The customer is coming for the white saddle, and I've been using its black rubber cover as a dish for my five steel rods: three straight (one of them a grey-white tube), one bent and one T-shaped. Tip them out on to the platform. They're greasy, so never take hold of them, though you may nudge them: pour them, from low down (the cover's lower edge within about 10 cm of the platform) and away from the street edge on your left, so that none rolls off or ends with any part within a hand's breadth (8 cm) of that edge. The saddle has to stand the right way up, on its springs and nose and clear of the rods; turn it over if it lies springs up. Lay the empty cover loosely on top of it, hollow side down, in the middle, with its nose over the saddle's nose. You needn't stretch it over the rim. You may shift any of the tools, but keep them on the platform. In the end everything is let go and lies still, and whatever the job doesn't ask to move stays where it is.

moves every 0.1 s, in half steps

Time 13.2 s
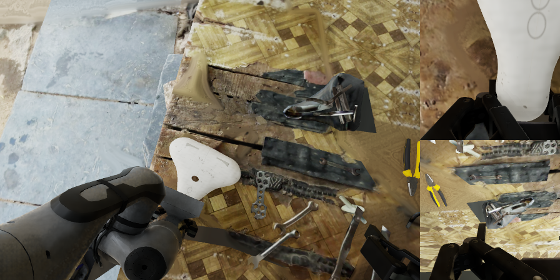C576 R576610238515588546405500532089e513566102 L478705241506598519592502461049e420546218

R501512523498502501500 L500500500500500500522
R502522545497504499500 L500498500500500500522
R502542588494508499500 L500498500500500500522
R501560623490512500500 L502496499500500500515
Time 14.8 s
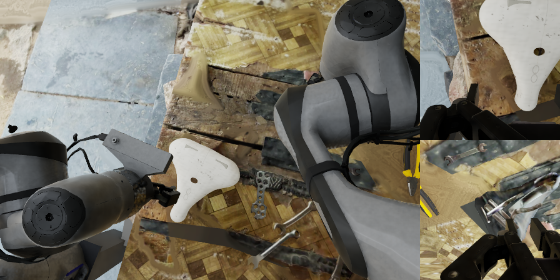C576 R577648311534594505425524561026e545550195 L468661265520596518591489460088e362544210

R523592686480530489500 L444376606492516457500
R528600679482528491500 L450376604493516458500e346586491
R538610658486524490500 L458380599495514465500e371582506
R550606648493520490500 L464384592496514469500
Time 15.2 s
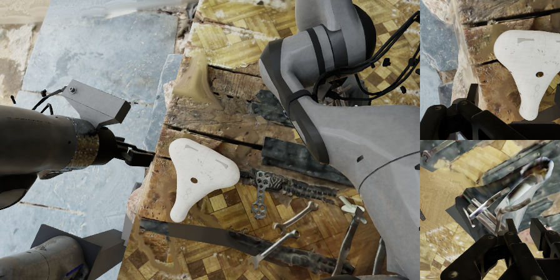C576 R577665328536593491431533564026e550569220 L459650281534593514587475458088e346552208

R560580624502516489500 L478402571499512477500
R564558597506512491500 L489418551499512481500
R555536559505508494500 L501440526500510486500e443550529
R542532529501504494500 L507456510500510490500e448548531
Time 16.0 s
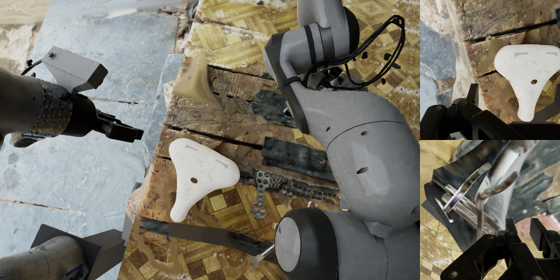C576 R586684343537592489436533570026e551595234 L456639292542590511582467454088e335560214

R511486505498498494500 L503472498503502493500
R509488503498498494500 L503478498
R507492500 L503486498
R504496499 L502496499
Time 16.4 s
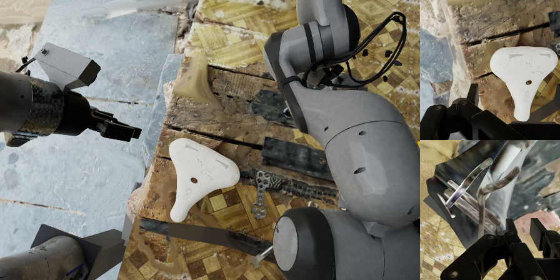C576 R587682343539592490437535569026e550596234 L456636292545588511581465453088e332563214

hold
L501504502
L501506502
L501504502
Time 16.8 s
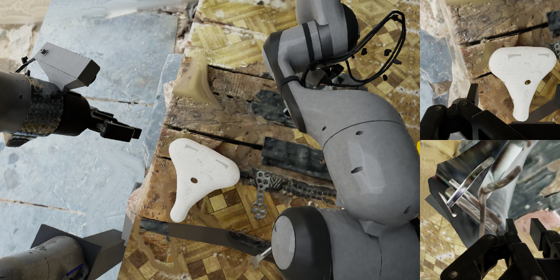C576 R587682343540591489437536569026e550596235 L456636291545588511581464453088e332563214

L499504503
L499504503
L499504503
L499504503
L499504503
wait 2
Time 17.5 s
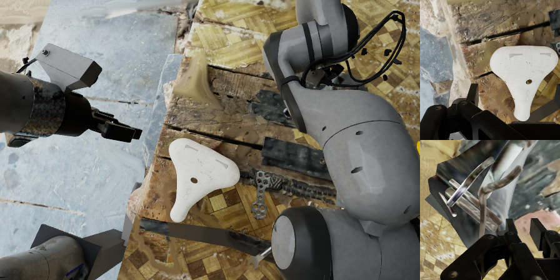C576 R587682343540591489437536569026e550596235 L456636291545589511581465453088e333563214

hold
L499498503
L499498503
R514510488
R526522478502502499500
R538546474
R544566475504504499500
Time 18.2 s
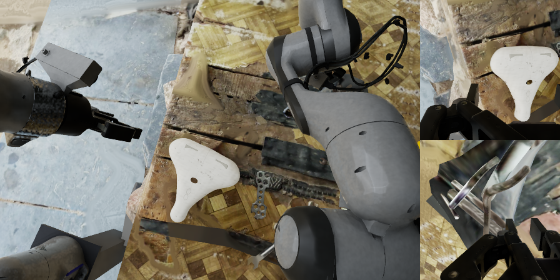C576 R591686341540591488437537569026e551596234 L456636292545589511581465453088e333563214

R539568478504504499500
R530568484506504498500
R520556491506502498500
R514546495506502498500
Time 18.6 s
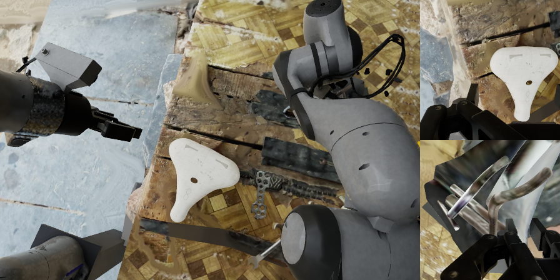C576 R595694339540591488438537569026e554597234 L456636292545589511581465453088e333563214

R507530500506502501500
R504518502506502501500
R502508503507502500500
R501506504507502500500
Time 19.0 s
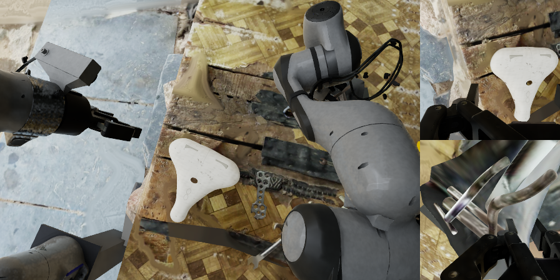C576 R596697338540591488437537569026e554599234 L456636292545589511581465453088e333563214

R499506503507502500473
R500506500504502499473
R501504497504502499477
R501500497502502499487
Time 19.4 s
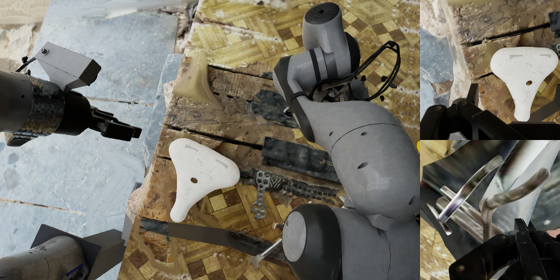C576 R596698340540591490437535570005e555599234 L456636292545589511581465453088e333563214

R504498492499502498495
R504498492499502498495
R504498492499502498495
R504498492
R504498492
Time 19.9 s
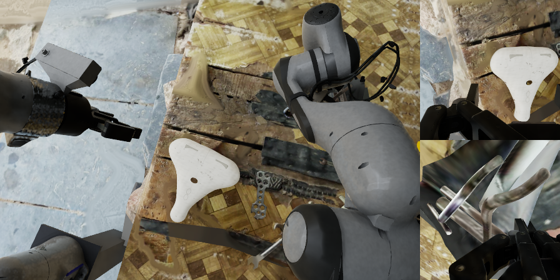C576 R596698339540591491438534570005e555598234 L456636292545589511581465453088e333563214

R504498492
R504498492
R500474493
R497448492
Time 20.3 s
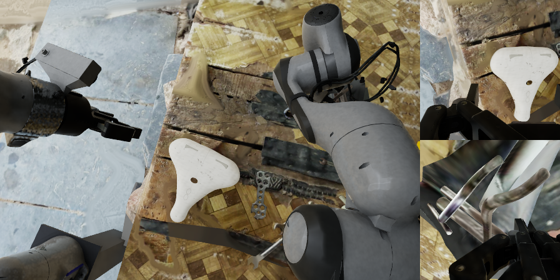C576 R596698339540591490438535571005e555597234 L456636292545589511581465453088e333563214

R468428485498478508495
R440408480499454516495
R413414479499430523495
R400426474501416526495
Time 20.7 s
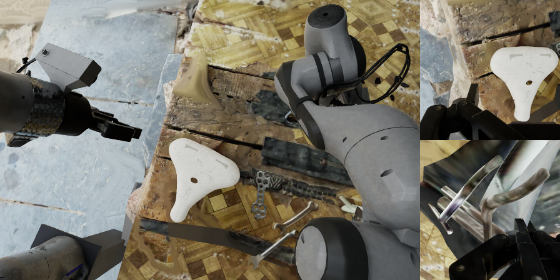C576 R591693336536593496424531558005e556587229 L456636292545589511581465453088e333563214

R399444469504408524495
R404460469506404523495
R410464472510402518495
R415462478512402514495
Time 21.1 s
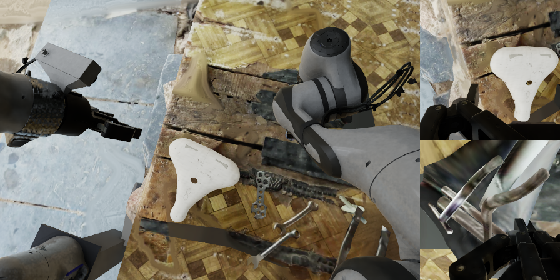C576 R579693330523597509404521520005e560574220 L456636292545589511581465453088e333563214

R418458486518402509495
R413456494522400507495
R403460501527400504495
R396464503529402504495
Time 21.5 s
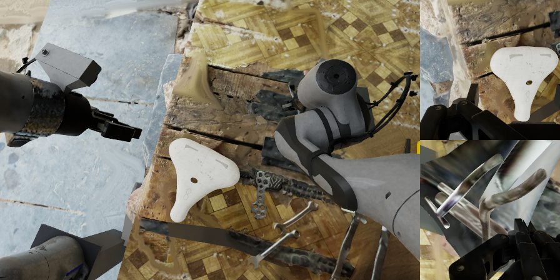C576 R572692324513597520403517482005e563567213 L456636292545589511581465453088e333563214

R392466508530412501495
R391466511530422501495
R400466517527438501495
R408466522523452501495
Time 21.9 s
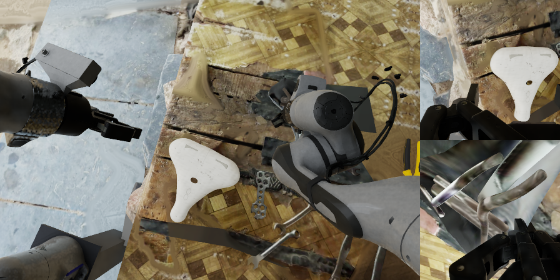C576 R560693319503594533417521448005e565563208 L456636292545589511581465453088e333563214

R427466528518466502495
R447464536516478501495
R461462541513484501495
R467462544513488501495
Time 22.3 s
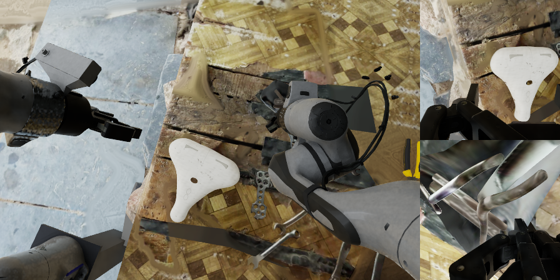C576 R556693318500594535421522442005e564563207 L456636292545589511581465453088e333563214

R470462545513488501495
R470462545513490501495
R477464545511492502495
R495468539510496500495
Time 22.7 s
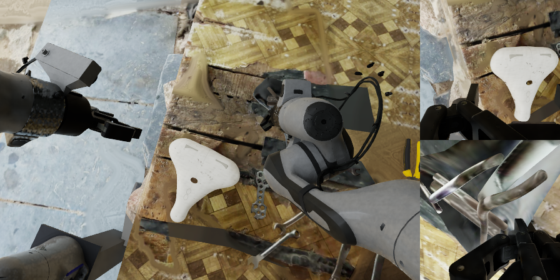C576 R550691320497593538424522439004e564562207 L456636292545589511581465453088e333563214

R513476533506498498496
R520484525
R517494515
R511502505
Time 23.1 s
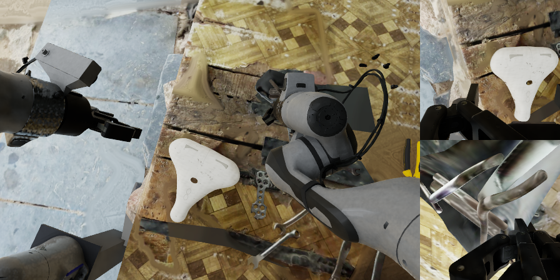C576 R552687324498591541425525439004e564563207 L456636292545589511581465453088e333563214

R503508498
R499508496
R498506497
hold
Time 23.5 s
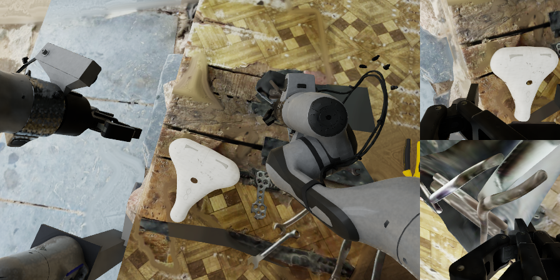C576 R552688324497591540424524439004e565563208 L456636292545589511581465453088e333563214

hold
hold
hold
hold
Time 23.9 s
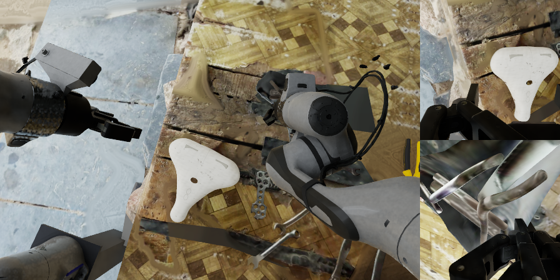C576 R552689324497592540424524440004e564563208 L456636292545589511581465453088e333563214

hold
hold
R497506499507500500496
R498514501514500500496
R501520502522500500496
